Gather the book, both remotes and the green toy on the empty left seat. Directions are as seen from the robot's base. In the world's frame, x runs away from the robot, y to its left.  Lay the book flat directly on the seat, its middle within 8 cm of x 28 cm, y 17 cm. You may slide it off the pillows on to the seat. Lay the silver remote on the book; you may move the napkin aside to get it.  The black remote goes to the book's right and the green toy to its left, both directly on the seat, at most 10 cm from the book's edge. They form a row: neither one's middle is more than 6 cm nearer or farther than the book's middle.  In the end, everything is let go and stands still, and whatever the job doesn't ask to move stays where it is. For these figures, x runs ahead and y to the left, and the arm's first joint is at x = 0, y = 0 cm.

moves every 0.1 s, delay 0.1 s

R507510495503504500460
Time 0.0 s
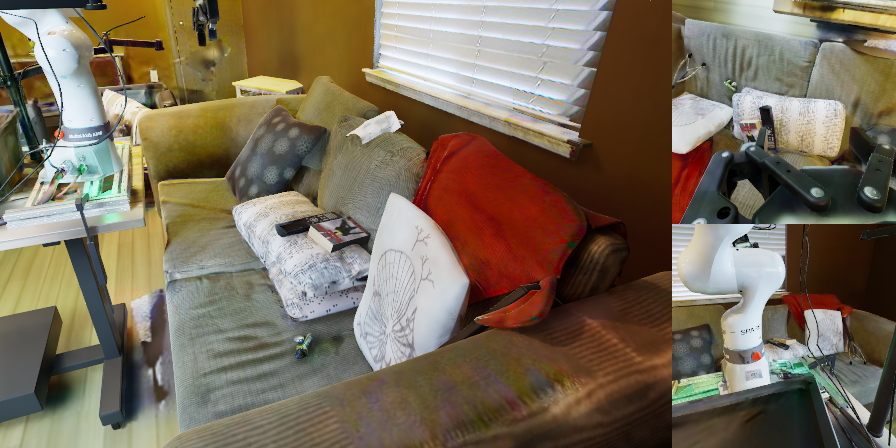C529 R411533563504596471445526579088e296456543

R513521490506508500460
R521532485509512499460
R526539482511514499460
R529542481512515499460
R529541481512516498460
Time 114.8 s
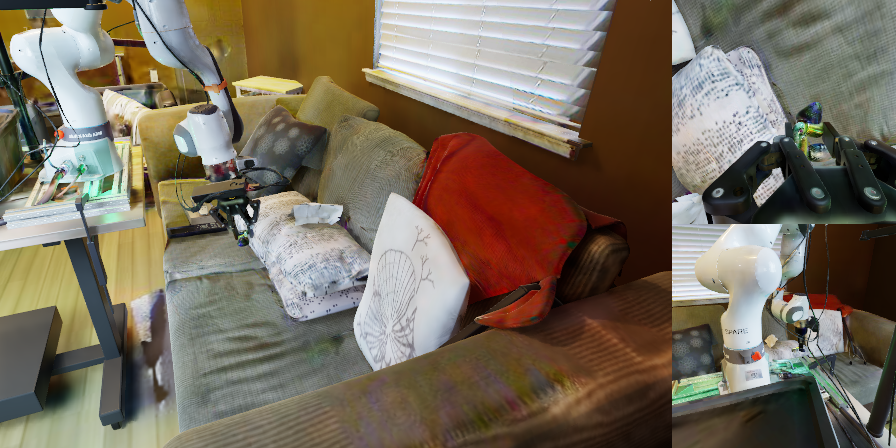C529 R436647503518598496402519503037e381487522

R487490532499501506490
R486490537499501507490
R490490529499502505490
R490490532499502505490e497486535
R489490533499502505490e495486534
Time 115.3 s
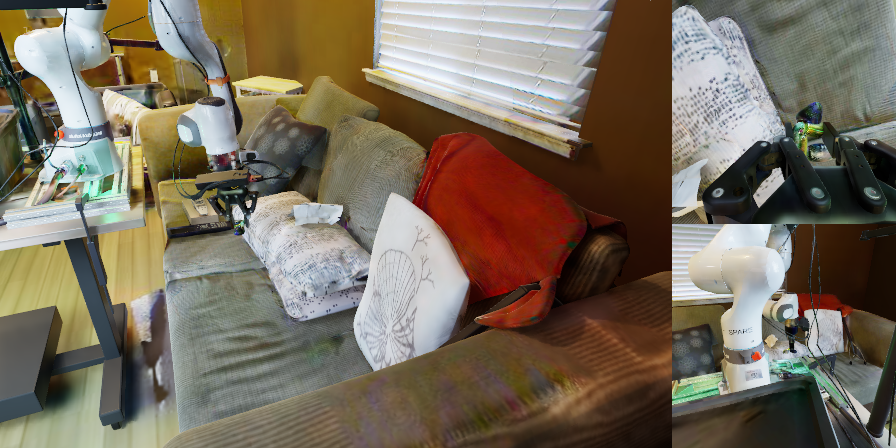C529 R431646518510599496401510500037e384483537

R485491537499501507490
R489491528499501505490
R490490531499501505490
R490490533499501505490
R488491537499500506490
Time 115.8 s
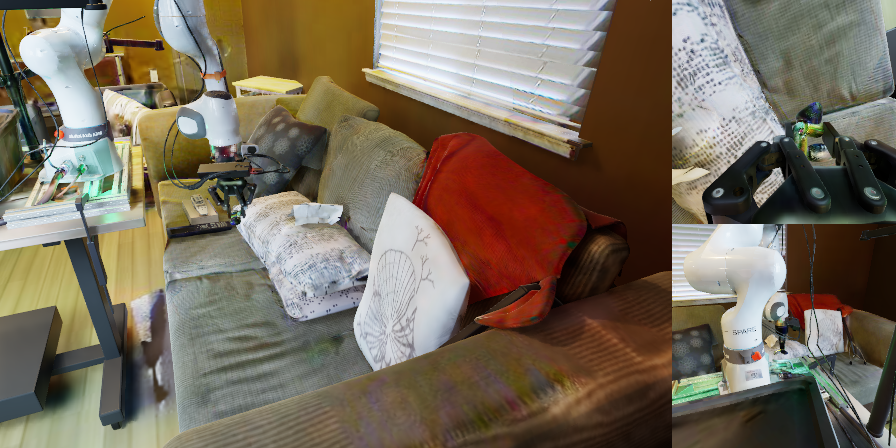C529 R425646531503600496400503498037e383481548

R493491529499501505490
R493491532499501505490
R492491533500501505490
R490491538500501505490
R493491530499501503490
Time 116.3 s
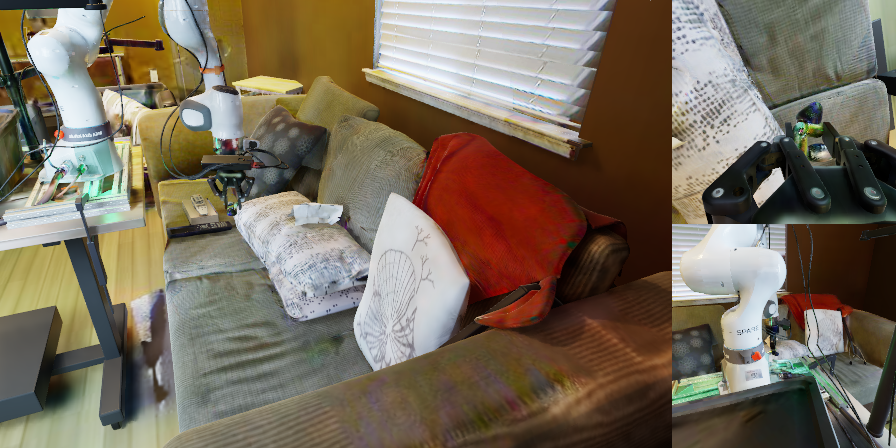C529 R419645545495600496400494495037e381479559

R492492532499501503490
R491493534499501503490
R489493539500501504490
R493493531500501503490
R493493533500501503490
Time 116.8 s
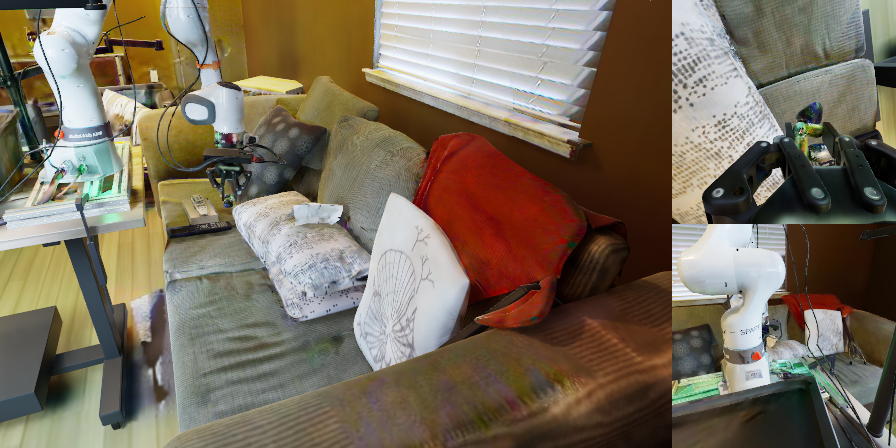C529 R413645558489599495401489492037e378478567

R491494535500501502490
R489494540500501502490
R492494533
R491495537500501501490
R490496539501501502490
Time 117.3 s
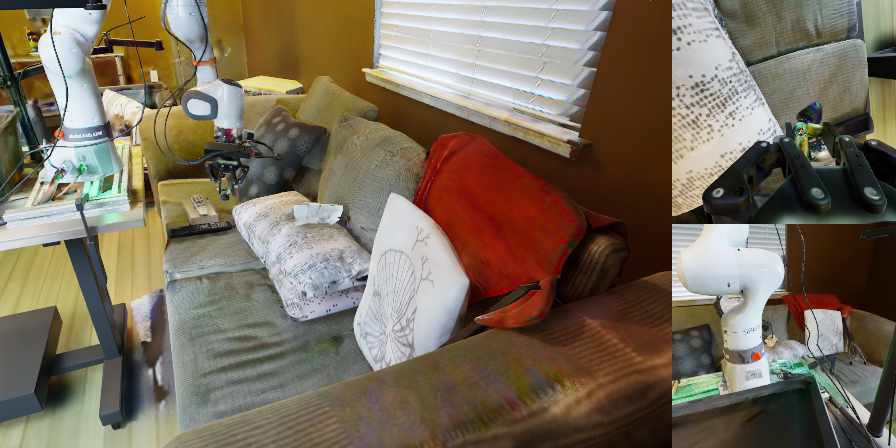C529 R408645570486599495402485489037e375477574

R487497544501501502490e490497514
R491496536
R491497537501501500490
R489498538501500500490
R487499543501499500490
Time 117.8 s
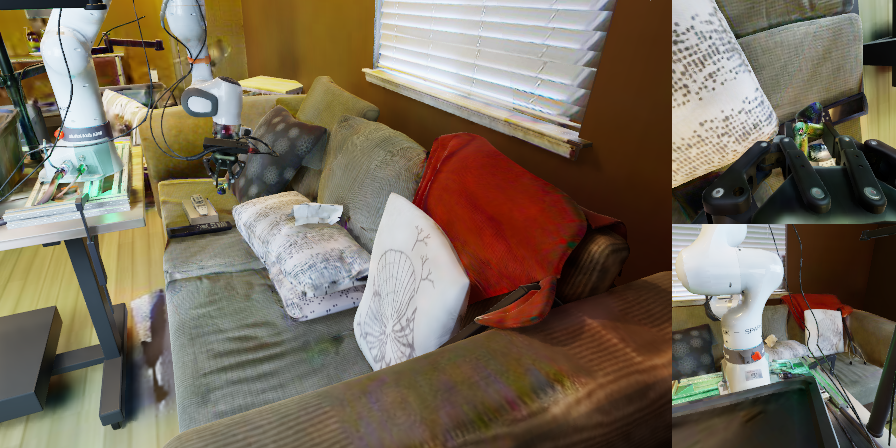C529 R402646583483598496402483486037e373477579

R490498535
R489500536500500499490
R488502538500500499490
R486503543501500499490
R490504535
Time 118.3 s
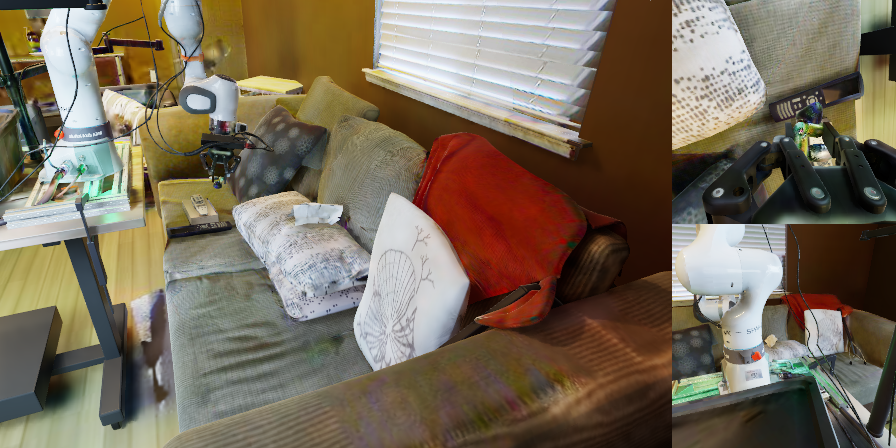C529 R395646595482598496403482482037e370477584

R490506537501500498490
R491508538501500497490
R489510544501500496490
R494510538501501496490
R493511540501501495490
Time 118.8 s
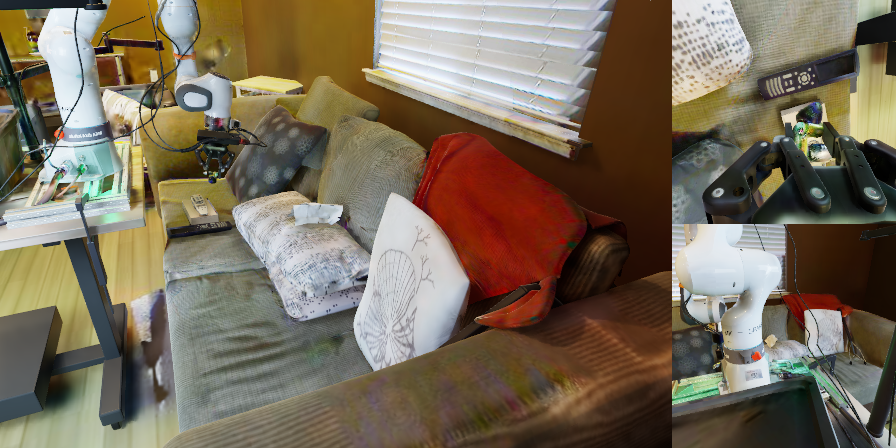C529 R387647607482598496404482478037e367478589

R493512542502501495490
R491513546502500495490e494515525
R494512539502501496490
R493512540502500496490
R493512542502500496490
